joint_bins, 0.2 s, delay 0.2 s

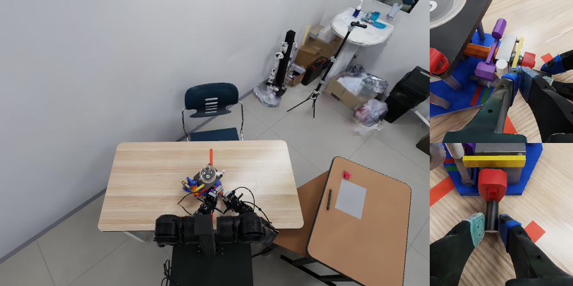R joints 2 31 -44 65 19 13 10, 265 -81 20, 59 58 -56, 70 -72 -1, 13. L joints -4 -18 63 77 -25 24 -6, 265 -33 71, 79 -46 -41, -51 -86 1, 0. Camera -172 -30 1359, 53 0 -85, -1 -100 -1

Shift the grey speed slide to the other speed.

128 128 128 128 128 128 128 28 127 127 127 127 127 126 128 0
